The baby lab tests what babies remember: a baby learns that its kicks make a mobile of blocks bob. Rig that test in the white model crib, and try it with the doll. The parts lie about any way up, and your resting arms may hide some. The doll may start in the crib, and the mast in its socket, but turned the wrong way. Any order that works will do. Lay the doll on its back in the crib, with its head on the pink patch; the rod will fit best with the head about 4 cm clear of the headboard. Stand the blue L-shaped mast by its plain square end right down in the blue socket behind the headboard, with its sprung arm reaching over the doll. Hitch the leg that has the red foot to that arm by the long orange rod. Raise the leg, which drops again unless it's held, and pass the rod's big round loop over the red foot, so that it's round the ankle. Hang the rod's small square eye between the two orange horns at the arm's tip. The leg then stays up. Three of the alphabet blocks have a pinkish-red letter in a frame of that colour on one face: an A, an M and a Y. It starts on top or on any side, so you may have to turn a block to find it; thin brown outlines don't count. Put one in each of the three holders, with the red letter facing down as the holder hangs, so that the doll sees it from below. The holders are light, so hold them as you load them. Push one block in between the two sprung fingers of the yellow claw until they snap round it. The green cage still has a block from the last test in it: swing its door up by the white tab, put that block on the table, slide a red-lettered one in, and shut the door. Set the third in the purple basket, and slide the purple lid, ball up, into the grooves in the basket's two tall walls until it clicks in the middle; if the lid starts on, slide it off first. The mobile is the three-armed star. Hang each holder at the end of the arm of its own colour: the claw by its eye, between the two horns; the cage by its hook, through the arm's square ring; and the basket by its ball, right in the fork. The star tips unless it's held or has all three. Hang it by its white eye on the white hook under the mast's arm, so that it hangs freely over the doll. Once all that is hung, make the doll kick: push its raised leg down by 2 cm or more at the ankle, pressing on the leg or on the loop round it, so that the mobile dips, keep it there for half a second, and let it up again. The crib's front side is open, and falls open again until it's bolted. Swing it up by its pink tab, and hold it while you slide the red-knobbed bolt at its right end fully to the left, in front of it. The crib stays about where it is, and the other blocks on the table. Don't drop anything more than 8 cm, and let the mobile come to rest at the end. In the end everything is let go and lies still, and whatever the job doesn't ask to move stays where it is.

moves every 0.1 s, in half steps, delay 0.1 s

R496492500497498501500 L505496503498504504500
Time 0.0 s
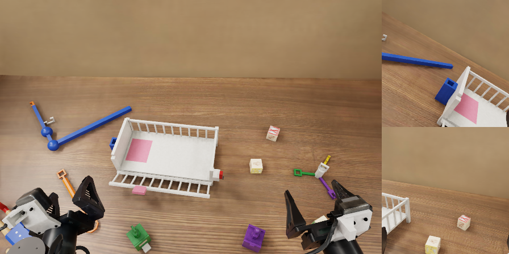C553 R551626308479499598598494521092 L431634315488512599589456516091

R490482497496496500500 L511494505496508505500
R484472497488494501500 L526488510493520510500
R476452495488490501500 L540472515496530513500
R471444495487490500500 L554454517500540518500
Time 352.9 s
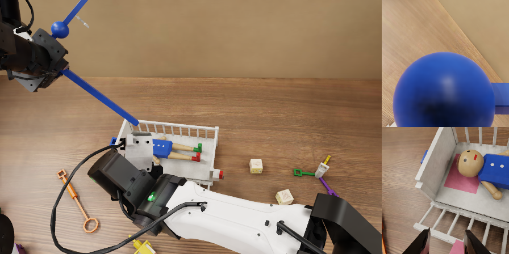C553 R458644329470563571595522521026 L428598367501573568575454548014

R471522519520500485500 L522474473521538539490
R469518518520500485500 L522474473519538538490
R469518518518500486500 L522478473519536538490
R471518515518500486500 L523482476520536536490
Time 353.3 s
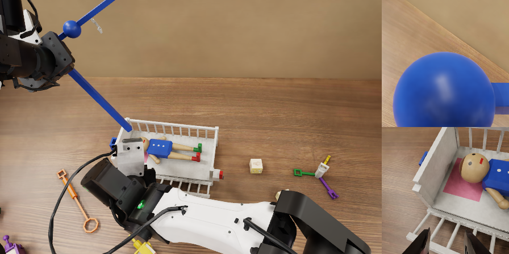C553 R455647331472559576596516523026 L431595366503567574587462531014

R473516514517500488500 L523486476518534536490
R474516512514500489500 L523488476518534536490
R474516512514502489500 L523490476519534534490
R474516512513502491500 L523492476517534533490
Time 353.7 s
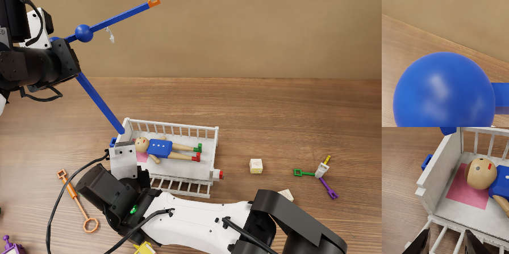C553 R452650333474555580597511524026 L434595365504561579596475514014

R475514510512500490500 L524498474516532530490
R478514509512500490500 L527500476516534530490
R478512509511500492500 L528510474516534528490
R479512507511500492500 L527516476514532527490
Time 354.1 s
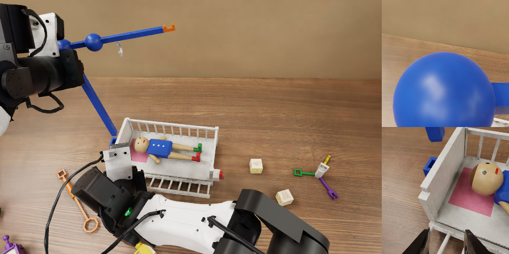C553 R450652335476551582597507524026 L437596364507556583599488499014

R483510503508500493500 L523512476511524519490
R483510503508500493500 L519512480508520515490
R483508503507500495500 L515510483510516512490
R483510503507500495500 L515510483509516509490
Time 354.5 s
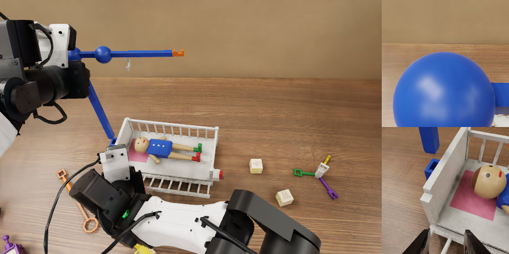C553 R449653335477549584597504524026 L438600363510554583599496491014

R483512503505500494500 L513510482508512506490
R481510502504500495500 L512508484508510506490
R481510502506500496500 L510504485507508503490
R481510502506500496500 L510504485507508503490
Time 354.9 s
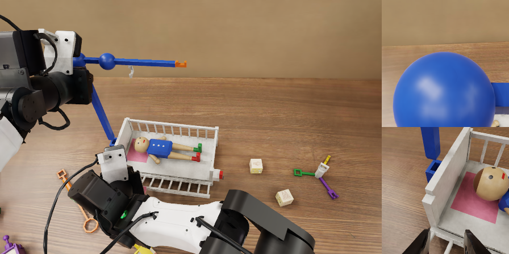C553 R448653336477548585597503525026 L439603364511553584599498488014

R481510502507500495500 L509502486510508503490
R483510503507500495500 L507498486508506502490
R486508502504500495500 L508494484506506501490
R488506501 L506490483506506501490
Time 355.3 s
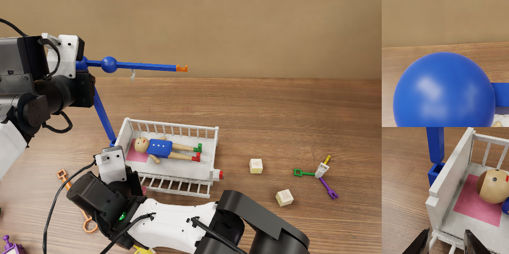C553 R447654336478547586597501525026 L439604364512552584599499487014

R487506498 L506490483506506501490
R489508499 L506490483506506501490
R489508499 L506490483506506501490
R492508498 L504490487506504501490
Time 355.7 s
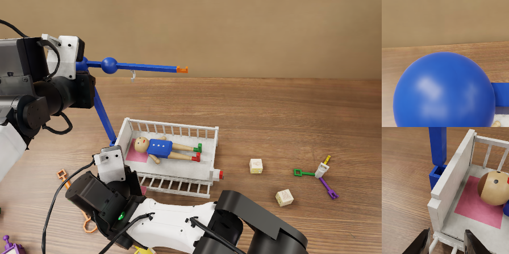C553 R446654336478546586597501525026 L440604363513551585599499486014

R496506498 L503496493
L500502496
L500504500
hold
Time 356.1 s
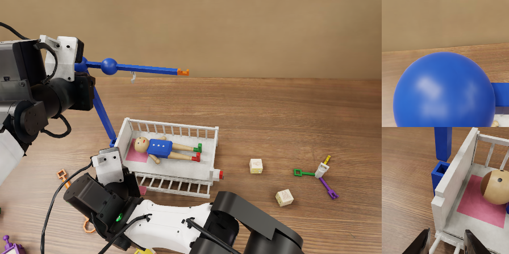C553 R446654336478546586597500525026 L440603362514549586599500484014

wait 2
L497506501
L496512500
L496518500
L496518500
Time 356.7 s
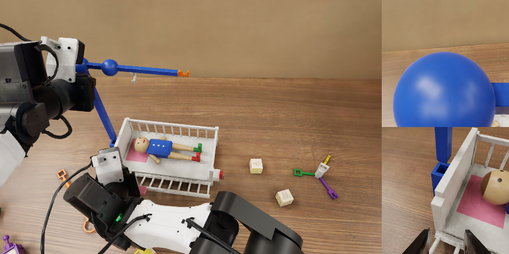C553 R446654336478546586597500525026 L440605362514549586599500484014

L496512500
L496506500
L494502499
L493500501
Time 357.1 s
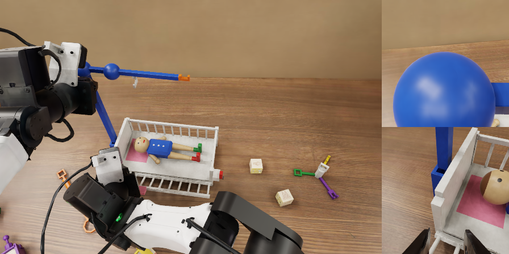C553 R446654336478546586597500525026 L441606362515550586599500483014

L493500501
L493500501
L496500500
hold
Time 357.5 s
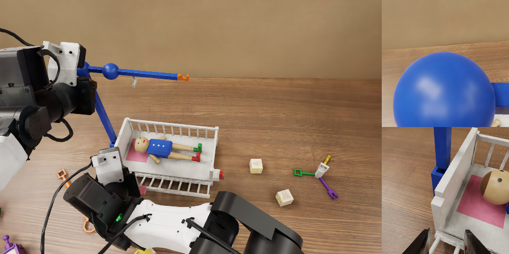C553 R446654336478546586597500525026 L440606362514549586599500484014

hold
hold
L503500499
L508500502
L506500501
L506500501
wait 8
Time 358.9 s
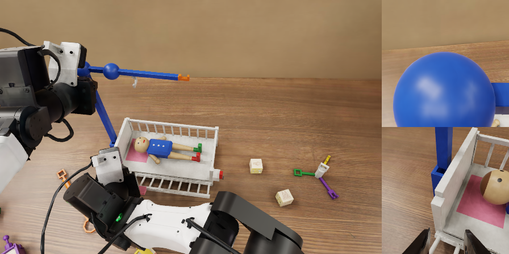C553 R446654336478546586597500525026 L441606362515549586599500483014

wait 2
L494504499
L492506498
L490510497
L490510497
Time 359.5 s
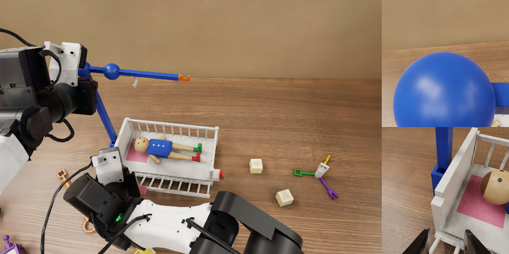C553 R446654336478546586597500525026 L441607362514549586599500484014

L490510497
L490510497
L490510497
L490510497
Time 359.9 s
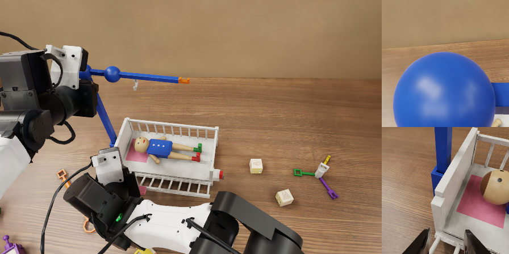C553 R446654336478546586597500525026 L440608362514550586599500484014

L490510497
L493512497
L493514497
L492516494
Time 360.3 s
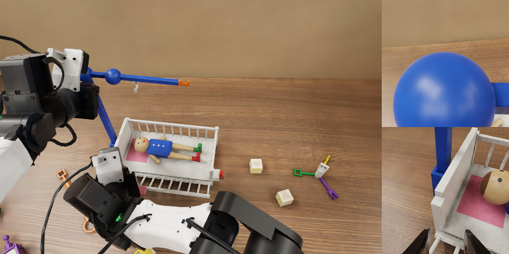C553 R446654336478546586597500525026 L440610362514549586599500484014

L492512494
L492512494
L492512494
L492518494
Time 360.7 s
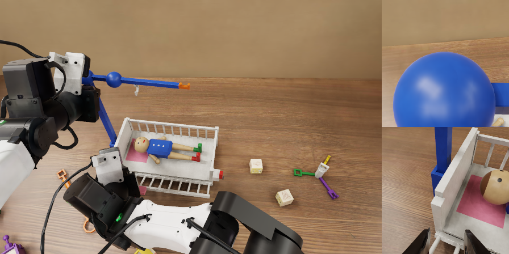C553 R446654336478546586597500525026 L440612362514549586599500484014

L492520494
L492518494
L492518494
L492520494
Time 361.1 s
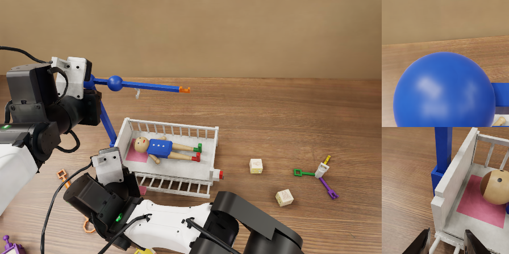C553 R446654336478546586597500525026 L440615362514549586599500484014

L491518496
L491518496
L491520496
L491520496
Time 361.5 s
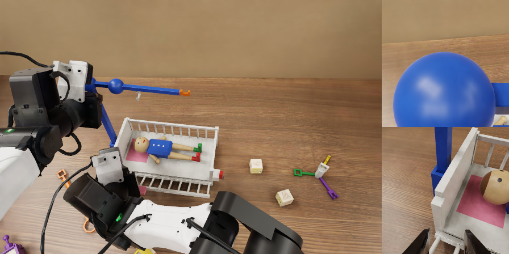C553 R446654336478546586597500525026 L440617362514548586599500484014

L491522496
L491524496
L491524496
L491524496
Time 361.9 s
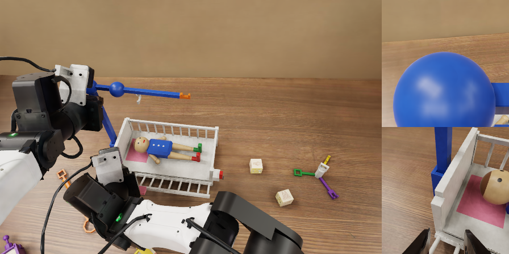C553 R446655336478546586597500525026 L440619362514548587599500484014

L493526497
L493526497
L492524498
L500500500500500500490
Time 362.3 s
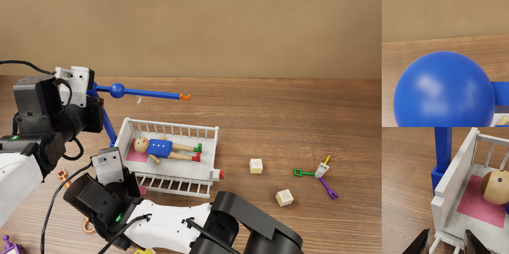C553 R446655336478546586597500525026 L440619362514547587599500484014

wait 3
L494498499
L491496500
L491494500
L489492499
L490498497498500499490
L490504497496500500490
L491510496
L489516495494500499490
L489516495494500499490
L490522493494500499490
L492528494493500501490
L492532494493500501490
L491528496496500500490
L492526498
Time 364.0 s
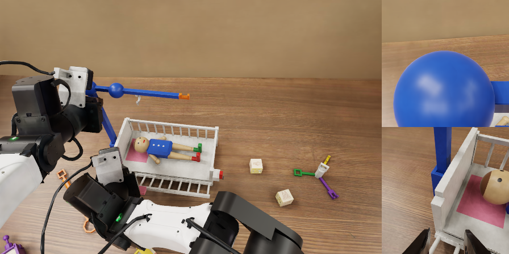C553 R446655336478546586597500525026 L440619361514546588599499484014

L493526497
L493526497
L493526497
L493526497
L493526497
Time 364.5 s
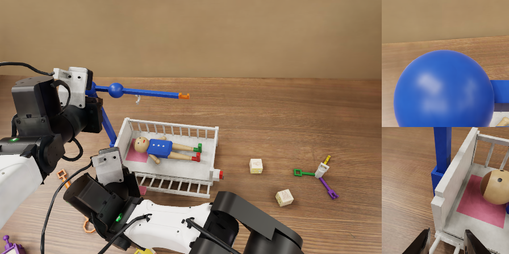C553 R446655336478546586597500525026 L440619361514546588599499484014

L495526497
L495524497
L495524497495500502490
L495524497495500502490
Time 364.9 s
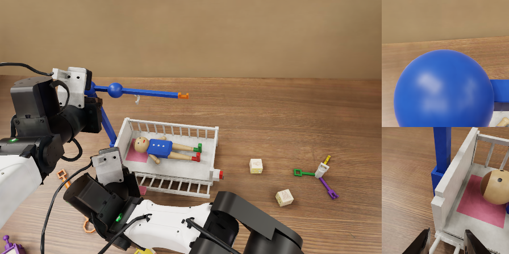C553 R446655336478546586597500525026 L440619362515545588599499484014

L496524498494500504490
L497524496494500504490
L497524496494498504490
L497518496494500504490
L497514496494500504490
L497510496494500504490
L495506497494500504490
L495504497
L495498497
L493494497
L493490497
